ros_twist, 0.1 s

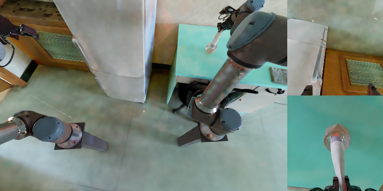R 658 -605 209, 49 -3 -87, 6 100 0, 11. L 381 504 431, 49 0 -87, 3 100 1, 87. Camera -159 -13 866, 44 -1 -90, -5 -100 -1

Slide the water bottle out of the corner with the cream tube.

right_twist: {linear: {x: -0.018, y: -0.166, z: 0.144}, angular: {x: 0.00, y: 0.00, z: 0.00}}
right_gripper: {position: 0.000}
left_twist: {linear: {x: 0.000, y: 0.000, z: 0.000}, angular: {x: 0.00, y: 0.00, z: 0.00}}
left_gripper: {position: 0.088}
